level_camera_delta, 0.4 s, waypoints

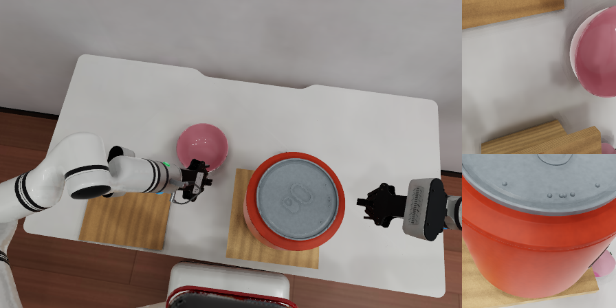R 293 710 100, -46 86 22, 24 -11 97, 0. L -55 718 149, 45 89 13, 25 -26 93, 0. Camera 829, 0 96 29, 100 0 0

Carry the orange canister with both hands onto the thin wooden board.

R498497493499491504500 L509492487494494496500
